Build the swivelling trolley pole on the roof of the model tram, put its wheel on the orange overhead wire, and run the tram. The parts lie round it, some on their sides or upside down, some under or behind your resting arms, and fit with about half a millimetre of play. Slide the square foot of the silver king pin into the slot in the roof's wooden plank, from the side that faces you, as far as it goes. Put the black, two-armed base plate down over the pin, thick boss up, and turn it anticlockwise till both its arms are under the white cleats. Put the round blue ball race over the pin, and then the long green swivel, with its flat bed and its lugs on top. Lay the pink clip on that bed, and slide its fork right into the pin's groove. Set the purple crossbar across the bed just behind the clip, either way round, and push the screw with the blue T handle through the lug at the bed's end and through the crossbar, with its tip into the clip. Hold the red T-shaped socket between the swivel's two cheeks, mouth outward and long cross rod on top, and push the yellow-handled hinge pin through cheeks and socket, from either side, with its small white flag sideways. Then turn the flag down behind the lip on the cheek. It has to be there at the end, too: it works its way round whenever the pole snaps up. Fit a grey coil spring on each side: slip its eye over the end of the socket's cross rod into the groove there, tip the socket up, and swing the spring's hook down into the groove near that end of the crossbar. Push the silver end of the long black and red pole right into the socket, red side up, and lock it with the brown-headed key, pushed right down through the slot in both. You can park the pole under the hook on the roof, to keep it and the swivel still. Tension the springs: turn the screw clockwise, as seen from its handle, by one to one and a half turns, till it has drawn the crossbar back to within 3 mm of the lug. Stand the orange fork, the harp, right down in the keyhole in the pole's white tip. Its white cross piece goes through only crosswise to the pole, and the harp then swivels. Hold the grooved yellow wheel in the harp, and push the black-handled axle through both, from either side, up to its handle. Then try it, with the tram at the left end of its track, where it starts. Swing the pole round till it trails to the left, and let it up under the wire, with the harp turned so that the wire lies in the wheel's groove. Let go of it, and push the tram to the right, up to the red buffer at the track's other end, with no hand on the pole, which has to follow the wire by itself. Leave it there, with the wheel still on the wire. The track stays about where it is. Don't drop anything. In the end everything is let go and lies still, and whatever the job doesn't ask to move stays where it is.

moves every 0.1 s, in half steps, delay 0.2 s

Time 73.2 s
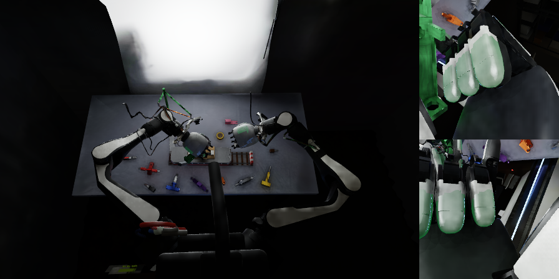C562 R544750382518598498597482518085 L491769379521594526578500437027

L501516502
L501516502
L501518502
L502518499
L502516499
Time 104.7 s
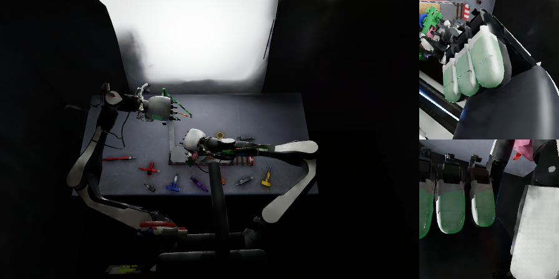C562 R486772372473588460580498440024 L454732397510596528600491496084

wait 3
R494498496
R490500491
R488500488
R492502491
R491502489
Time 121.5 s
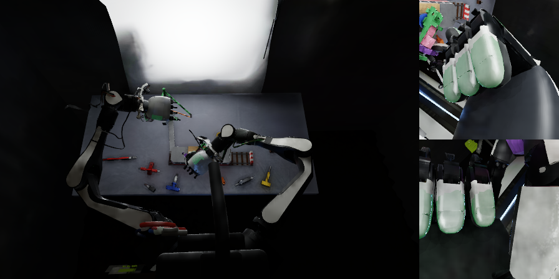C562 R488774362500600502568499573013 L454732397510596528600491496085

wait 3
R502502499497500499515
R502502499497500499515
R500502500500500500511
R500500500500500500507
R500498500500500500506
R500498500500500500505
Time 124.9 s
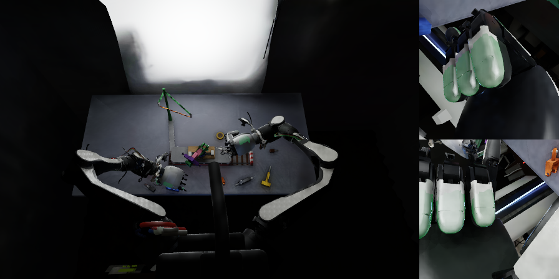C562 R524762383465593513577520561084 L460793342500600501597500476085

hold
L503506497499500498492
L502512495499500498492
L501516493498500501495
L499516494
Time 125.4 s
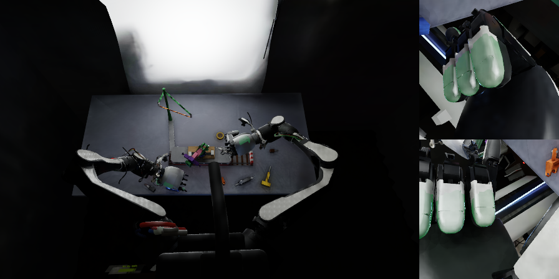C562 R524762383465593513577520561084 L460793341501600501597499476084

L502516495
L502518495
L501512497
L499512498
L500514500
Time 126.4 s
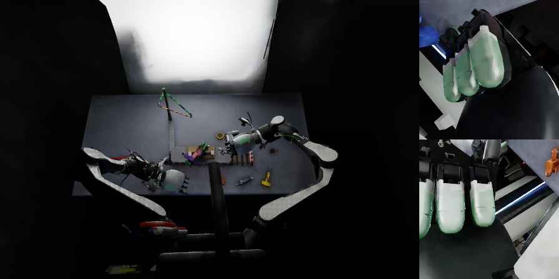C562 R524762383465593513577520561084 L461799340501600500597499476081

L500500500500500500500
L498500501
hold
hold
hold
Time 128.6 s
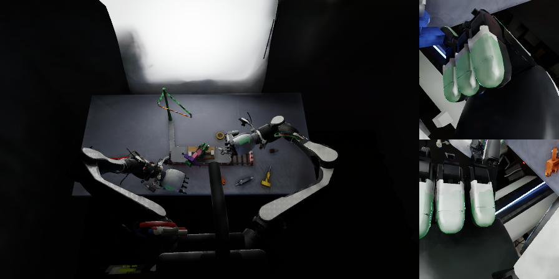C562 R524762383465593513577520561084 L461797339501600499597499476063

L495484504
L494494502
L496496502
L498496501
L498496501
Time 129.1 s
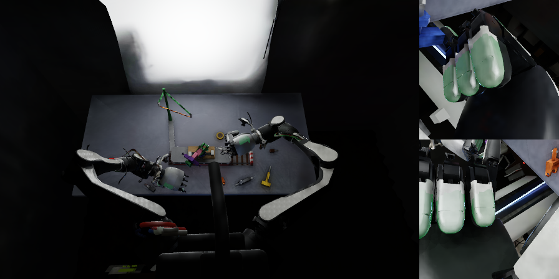C562 R524762383465593513577520561084 L461793340501600500597499476063

hold
hold
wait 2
L503484503502508499490
L506468504502516499490
L515438511504530498490
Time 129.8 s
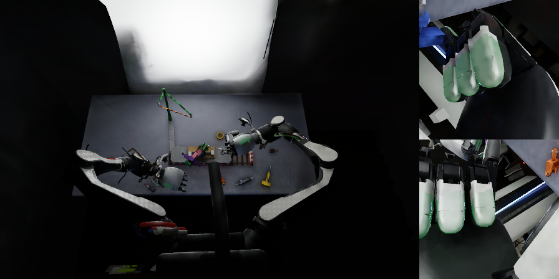C562 R524762383465593513577520561084 L460792340501600499597499475062

L519420518506538498490
L525420522508538494490
L523432518507532495490
L516454513505524496490
L513468510503516497490
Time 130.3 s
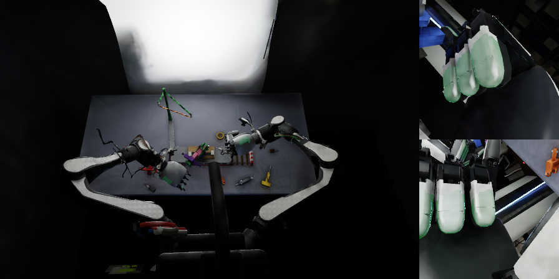C562 R524762383465593513577520561084 L463779341500600500588500453062

L506486504502508499490
L506496504
hold
hold
hold
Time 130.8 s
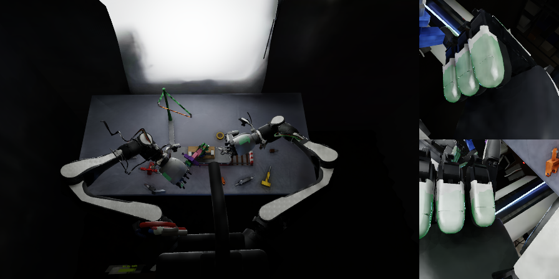C562 R524762383465593513577520561084 L464772343501600502582500443062

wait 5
L501502506501498502490
L503502512
L503500507
L503500503
hold
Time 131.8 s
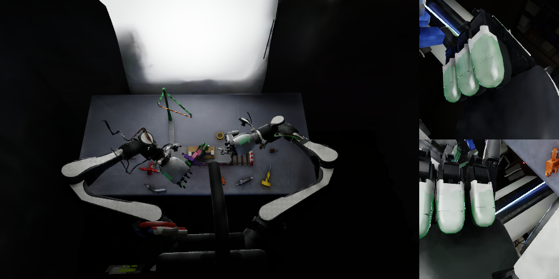C562 R524762383465593513577520561084 L465772344501600503582501443062

hold
L501500497
L500502496
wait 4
L503500503
L507498510
L507498510
L510498513
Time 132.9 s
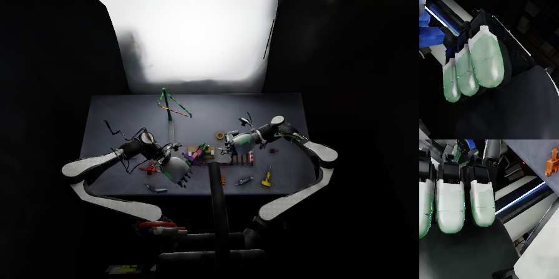C562 R524762383465593513577520561084 L466772344501600503582501443062

L510500513
L509500511
L509500511
L510500513
L509500511
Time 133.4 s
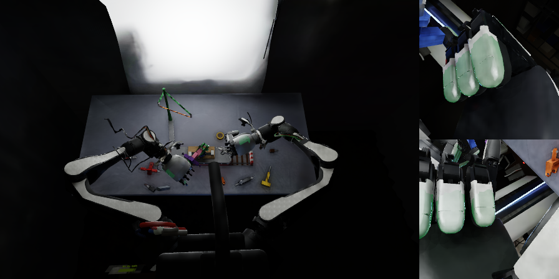C562 R524762383465593513577520561084 L467772346501600503582501443062

L509498511
L509498511
L509498511
L509500511
L510500513
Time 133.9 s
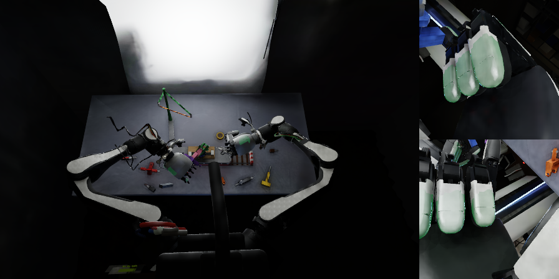C562 R524762383465593513577520561084 L469772349501600503583501444062

L509500511
L509498511
L510498513
L509498511
L509500511
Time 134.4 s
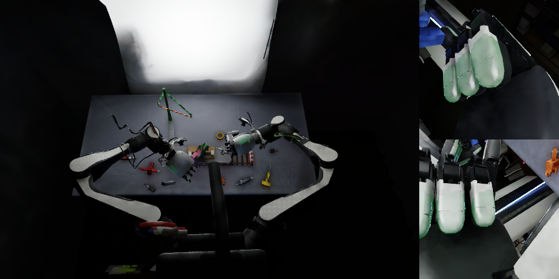C562 R524762383465593513577520561084 L471772351500600503582501443062

L510500513
L509498511
L510498513
L510498513
L509498511
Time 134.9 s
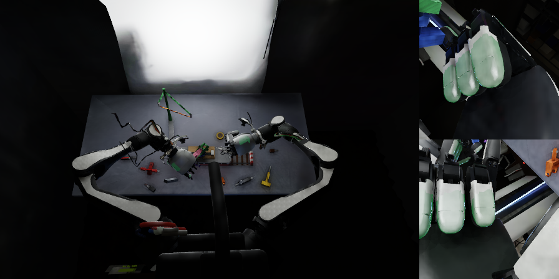C562 R524762383465593513577520561085 L472772353500600503582502443062

L507500506
L503500503
hold
hold
hold
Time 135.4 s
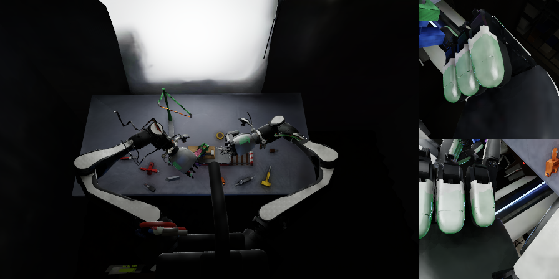C562 R524762383465593513577520561085 L473772355500600503582501443062

L501498502500498500516
L501500502500498500516
L501500502500500500514
L500500500500500500508
L500500500500500500506
L499500498500500500505
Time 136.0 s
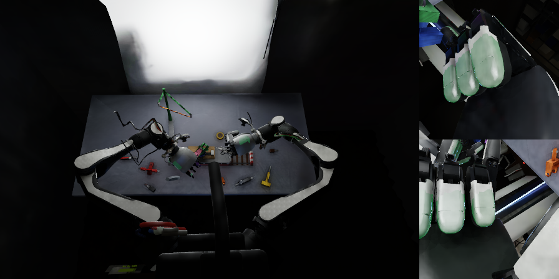C562 R524762383465593513577520561085 L474772355500600503583501444067

L499500498500500500505
L499500498500500500505
L500500500500500500505
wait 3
R513508490499508498500 L497474499
R526518480500516496500 L496448500
R554534459499530492496 L487428532509484492507
R575544446497540488500 L475424563516470487507
R592552436496548485500 L460434585521458482511
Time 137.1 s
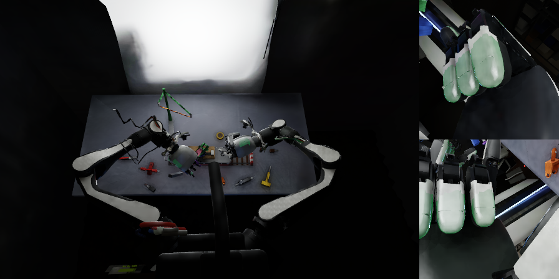C562 R526764381466593516581520556085 L474766355501600503583501444069

R596554435496550485500 L455446593523452482510
R595554431492550486500 L450454596523450482512
R591554428490550487500 L450454596523450482510
R586558426490550487493 L457460582518458486510
R581560424489548489493 L461466567515466489508
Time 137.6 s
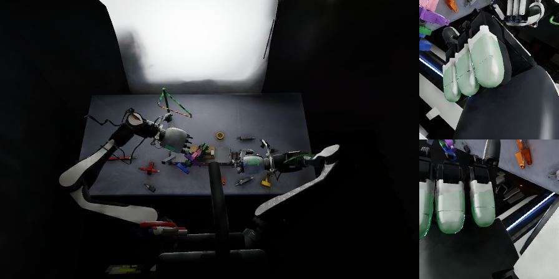C562 R545776368481594527597513522084 L467752374512597521596494473077

R578560423490548491491 L476476545511476491508
R575562422491550493494 L482484529508484492507
R561554430489542496495 L489494515503492497506
R548548440490536498500 L494498507500496500505
R530532459496524500500 L496500502
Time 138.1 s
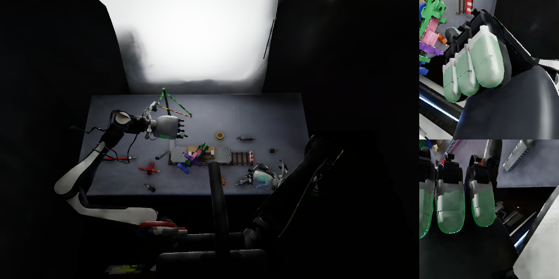C562 R566788354503596529598502482075 L461745386514593533599487494083

R520522470496518502500
R507512482496508502500
R501506491
R497502497
hold
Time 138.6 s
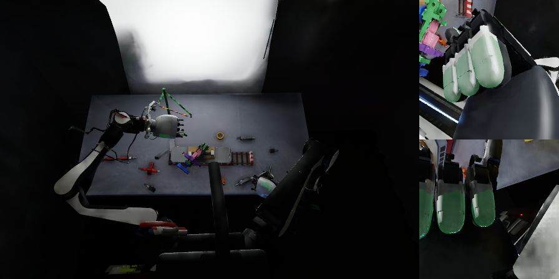C562 R572793348509596526595500468073 L461745387514593534599487495084

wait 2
R497506499500502500487
R498512501500502500487
R498516501500500500491
R498518501
R502518504499500498500
R501516502
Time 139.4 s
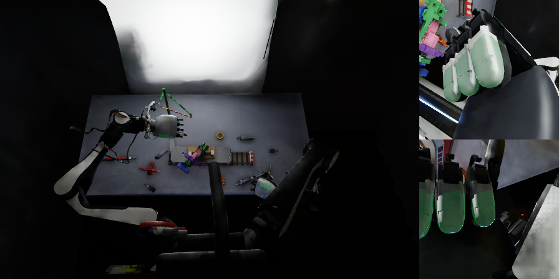C562 R572795347508597525594501466061 L461745387514593534599487495084

R501514502
R501516502
R501516502
R501516502
R501516502
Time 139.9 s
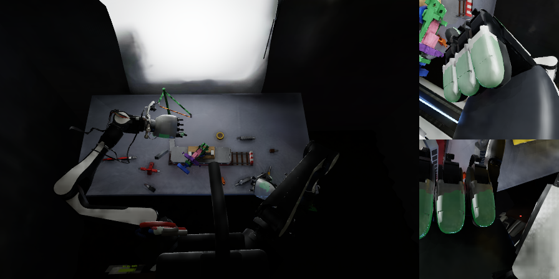C562 R572798347509597524594500466061 L461745387514593534599487495084

R501516502
R500500500
hold
R500500500
hold
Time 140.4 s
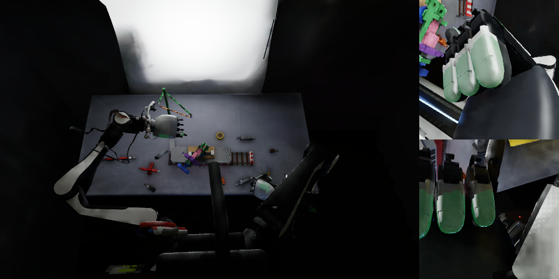C562 R572800347509596525594500467061 L461745387514593534599487495084

R503500501500500500487
R503502501500500500487
R501500502500500500491
hold
hold
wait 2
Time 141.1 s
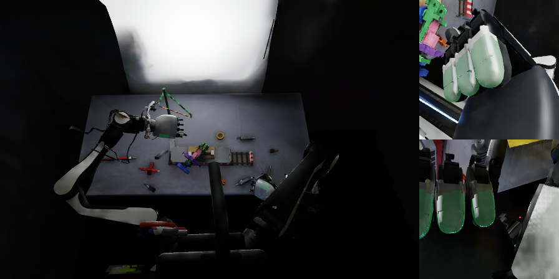C562 R572800347509596525594500466050 L461745387514593534599487495084

R500500500500500500460
R500500500500500500460
R500500500500500500461
R500500500500500500461
R500500500500500500461
R500484500
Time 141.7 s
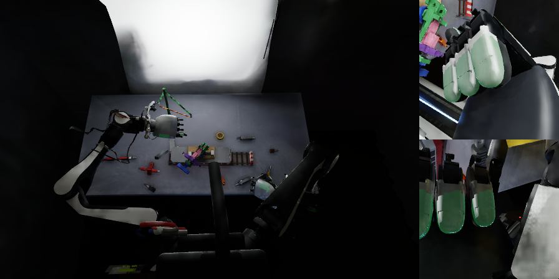C562 R572800347509596525594500466042 L461745387514593534599487495084

R502468499
R501458502
R502454504
R502470504
R502484504
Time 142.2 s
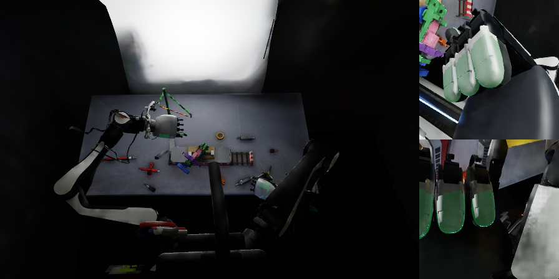C562 R571795347508597524594500466042 L461745387514593534599487495084

R502496504
R501498502
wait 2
R489490505503492492490 L493510494497494497500
R477480508505486487490 L486518488491486495500
R459462515505476476490 L467536479482472493496
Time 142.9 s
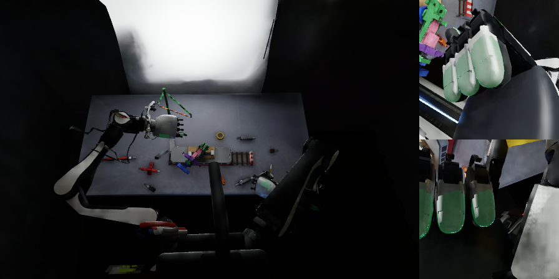C562 R572792347509596525594499467042 L461745387514593534599486496084

R447450523506470469490 L457546475476464491500
R442438527510466463490 L446554471472460490492
R443436529511466460490 L443556468472458490494
R446438527513468460490 L444556465472458490490
R448438527515470459490 L446558460470460491492
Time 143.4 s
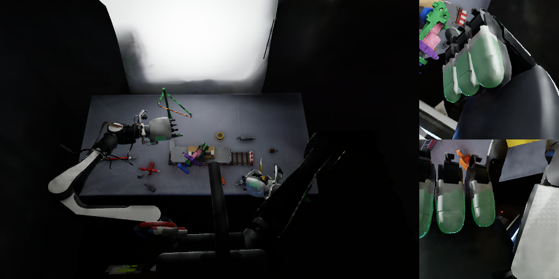C562 R560784350524591532597479488042 L455752384518595523594476523082

R451448523514474461490 L450558459469460489489
R451454523513474464490 L456560458468462487493
R449466518508474468490 L457558460468462487490
R444472517506470469490 L457556462470462487493
R439482520503466466490 L459556461471462484490
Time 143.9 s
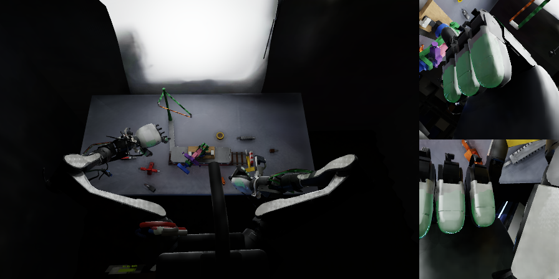C562 R548773356541577549586449507042 L442764377524597509576475560068

R435494515497466467490 L459558461471462484493
R428498520502458464490 L459558461471462484490
R423500522503456466490 L460558463471462484493
R421502519502458464490 L458556463472462486490
R418502518504458463490 L458556463472460486493
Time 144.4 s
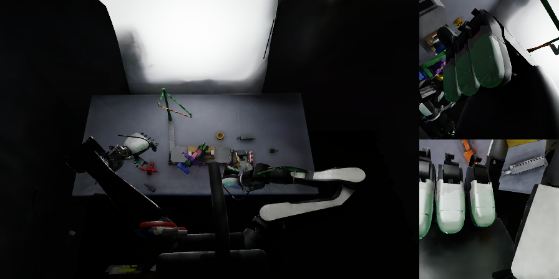C562 R537769361547561564563426525042 L432776370536593498547484587055

R426502514504462470490 L464550467477466488492
R435502510504468474490 L470544471481472491494
R452502505503478481490 L481532480486482493495
R465500504502484488490 L486522487491488495500
R478500501499492494490 L492512492495494498500
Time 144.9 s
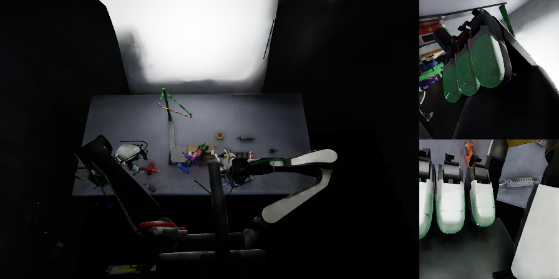C562 R524769365542547577533412535042 L424786364547588493519497598044

R489500500 L496506495
R494502501 L498502496
hold
hold
hold
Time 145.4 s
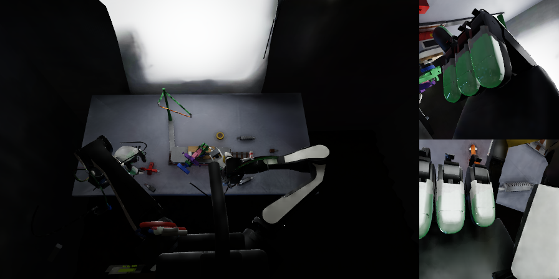C562 R520769366540545580528411536042 L422787363548587493515500599043

hold
hold
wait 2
L503518501502500499487
L505536502505500496487
L504542500503498497490
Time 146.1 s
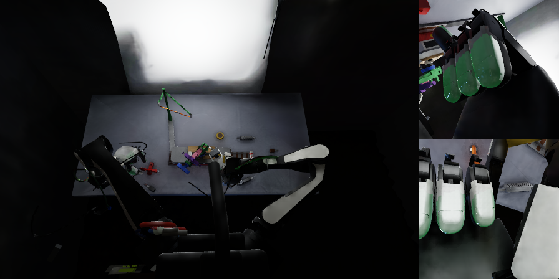C562 R520769366540545580528411536042 L422788363548587492515500599041

L506538498
L504522498500500500488
L503508501500500500488
L501502502500500500492
hold
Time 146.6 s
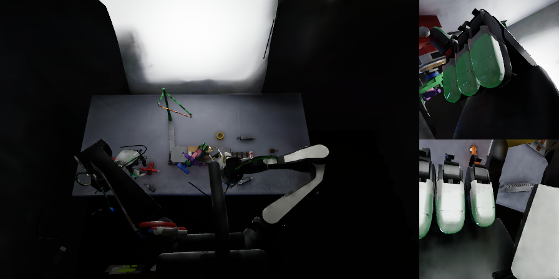C562 R520769366540545580528411536042 L423795362550587493515499599024

hold
hold
hold
L501500502500500500482
L501500502500500500482
L500500500500500500490
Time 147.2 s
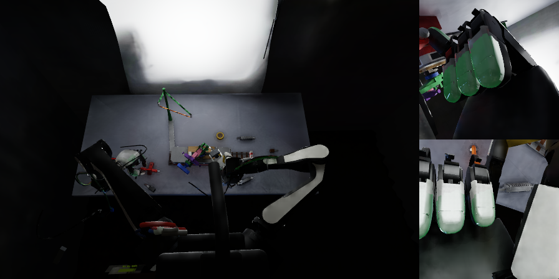C562 R520769366540545580528411536042 L423795363550587493515499599016

L500500500500500500492
L500500500500500500492
L500500500500500500492
L498482501
L498466501
L498456501
L497452503
L496468502
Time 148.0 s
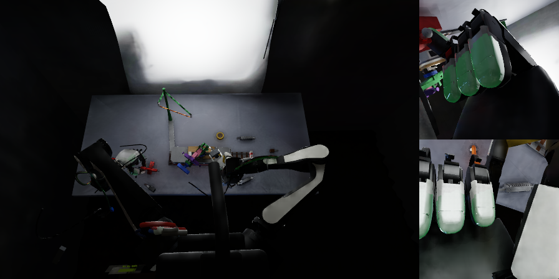C562 R520769366540545580528411536042 L423792363550586493514500599011

L498484501
L500496500
hold
hold
hold
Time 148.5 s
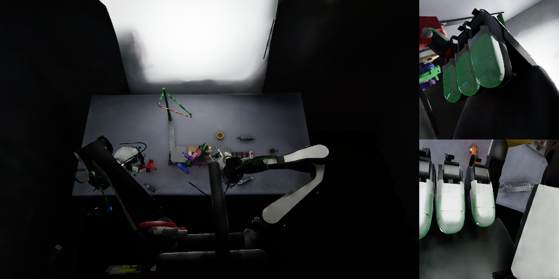C562 R520769366540545580528411536042 L423788363550587494515499599011

L517480499502502499492
L534462498506504499492
L561430496508506499492
L583406495509508496492
L598392495511510495492
L600390499512510497492
L610402507517514495492
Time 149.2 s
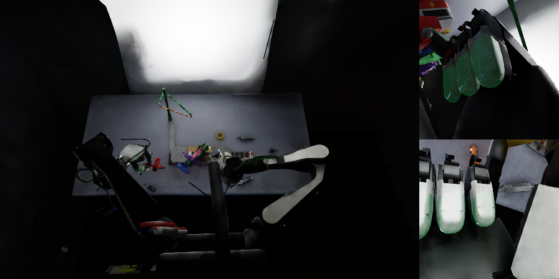C562 R520769366540545580528411536042 L435776361551586494519495598011

L617414515523518492492
L628438525525522487492
L637460530528526484492
L643480539529530481492
L647496539529534481492
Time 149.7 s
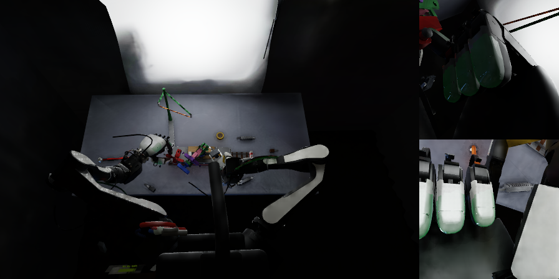C562 R520769366540545580528411536042 L461757365553585502533477592011

L638510552531536480492
L624518562530536478492
L574534571523528483492
L532546574517520488492
L506542560513512494492
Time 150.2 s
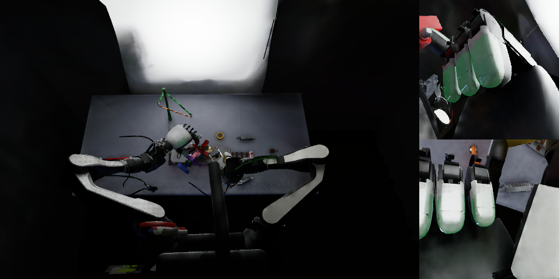C562 R520769366540545580528411536042 L489757377565576508551450570011

L499530548509506496492
L501514523504504498492
L505508507
L504502500
hold
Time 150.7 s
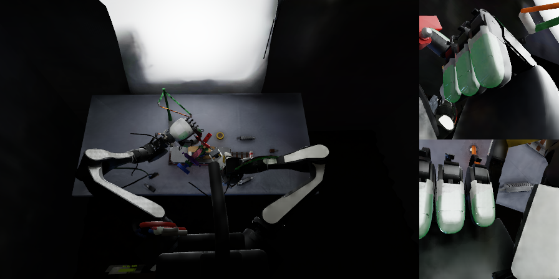C562 R520769366540545580528411536042 L490763388568573509554443562011

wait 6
L498504501493498490492
L497510503489498481492
L497514503488496477492
L497518503486496478492
L501516502485498476492
